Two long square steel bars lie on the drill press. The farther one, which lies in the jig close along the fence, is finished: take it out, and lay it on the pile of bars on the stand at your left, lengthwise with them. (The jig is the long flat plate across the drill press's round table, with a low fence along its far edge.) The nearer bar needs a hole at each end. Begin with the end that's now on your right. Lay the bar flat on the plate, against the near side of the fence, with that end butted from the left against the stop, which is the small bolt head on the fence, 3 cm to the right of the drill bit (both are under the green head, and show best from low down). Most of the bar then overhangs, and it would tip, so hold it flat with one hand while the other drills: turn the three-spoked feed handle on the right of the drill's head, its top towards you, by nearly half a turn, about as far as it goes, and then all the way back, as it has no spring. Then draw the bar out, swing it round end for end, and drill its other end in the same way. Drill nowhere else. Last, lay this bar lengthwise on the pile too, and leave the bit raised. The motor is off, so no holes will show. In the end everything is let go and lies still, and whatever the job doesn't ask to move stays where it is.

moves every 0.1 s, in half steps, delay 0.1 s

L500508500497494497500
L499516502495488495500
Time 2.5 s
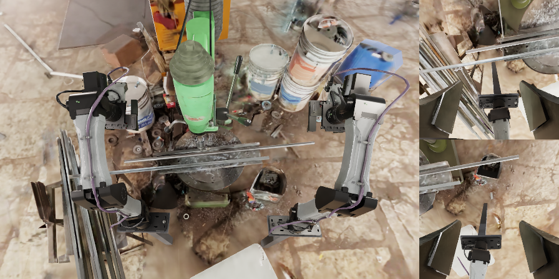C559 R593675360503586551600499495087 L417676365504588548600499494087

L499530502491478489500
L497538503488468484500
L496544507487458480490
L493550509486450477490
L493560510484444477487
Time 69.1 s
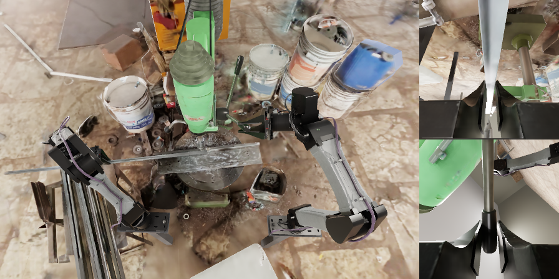C559 R516650344404524516511581443022 L374746361519598502487501599013

R489620449590478484490 L506500502
R490634456597476482490 L505500504501502498490
R489646472599476482490 L505500504
R489652487599476480490 L505500504
R490654507599476482490 L505500504
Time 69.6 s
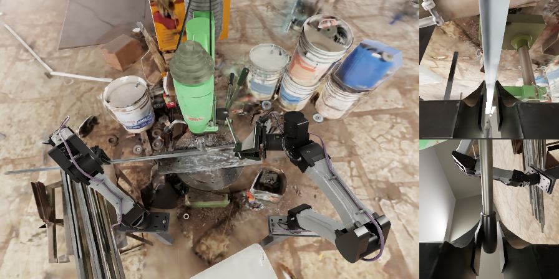C559 R513674335404522515522597499021 L374746361519598502486501599013

R489652524597478482490 L505500504
R491648545597478482490 L503500503
R491644560597478482490 L503500503
R492634579597476482490 L503500503
R494624594596478484490 L503500503
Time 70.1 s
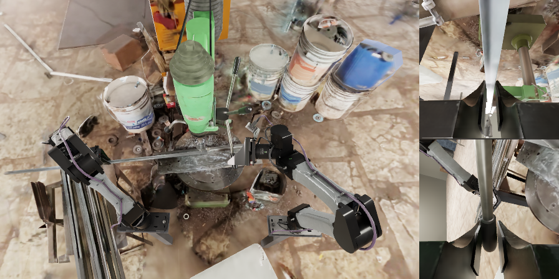C559 R511699341404523516527581552021 L374746361519598502486501599013

R497606607596476484490 L503500503
R499592614594474485490 L503500503
R499572622594472485490 L503500503
R501556629594470485490 L503500503
R505536630592470484490 L503500503
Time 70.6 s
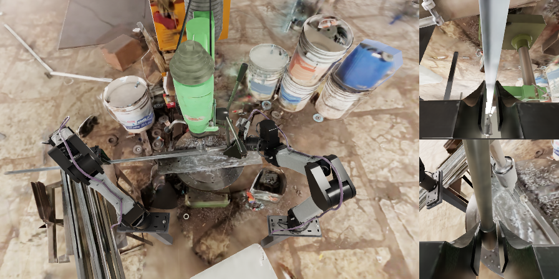C559 R508718363404523518525533591022 L374746361519598502486501599013

R507522631592470484490 L503500503
R507504621585470485490 L503500503
R510494611582470484490 L503500503
R513488587568472486490 L503500503
R513486570558472487490 L503500503
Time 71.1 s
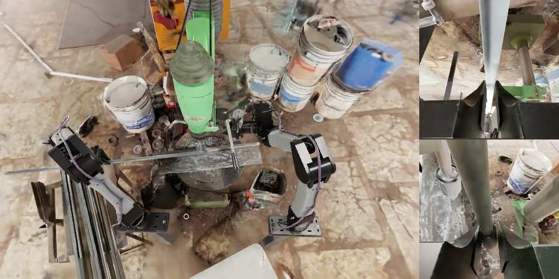C559 R507719393404522519512470595022 L374746361519598502486501599013

R513492543538476490490 L503500503
R513498527525480493490 L503500503
R513510506510484494490 L503500503
R514514496501486496490 L503500503
R514516494497488497490 L503500503
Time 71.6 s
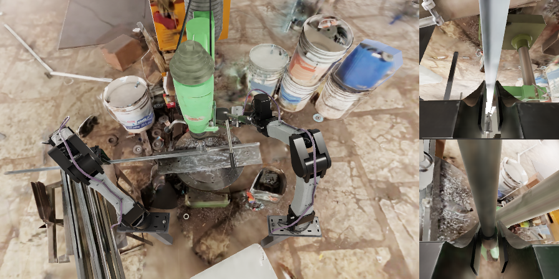C559 R507716400404522518505450587021 L374746361519598502486501599013

R514516494496488499490 L503500503
R514516494494490498490 L503500503
R514516494494490500490 L503500503
R512516493492492500490 L503500503
R512516493490496499490 L503500503
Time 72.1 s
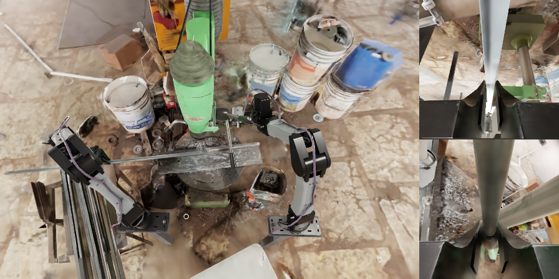C559 R507715400404522515501448586021 L374746361519598502486501599013

R512516495490500497490 L503500503
R512516495490502497490 L503500503
R511514497490504497490 L503500503
R511514499490504497490 L503500503
R511514499490504497490 L503500503
